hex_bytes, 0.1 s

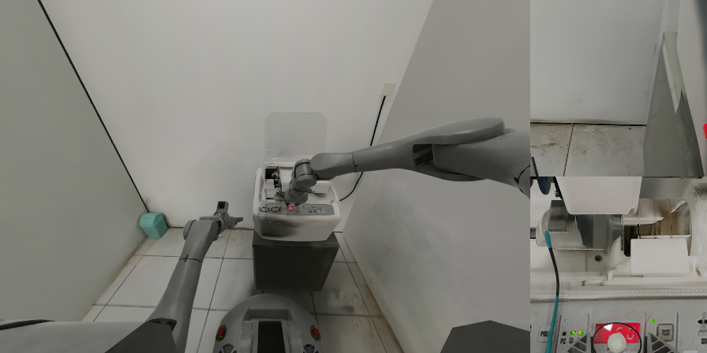R 147 541 627, 2 86 51, 100 -1 -4, 34. L -190 647 624, 2 66 75, 100 -2 -1, 119. Base. Camera 1452, 0 51 86, 100 -1 0

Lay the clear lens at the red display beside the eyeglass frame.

77583678C7EC83D7FEB2D80080080080080080002F800800800
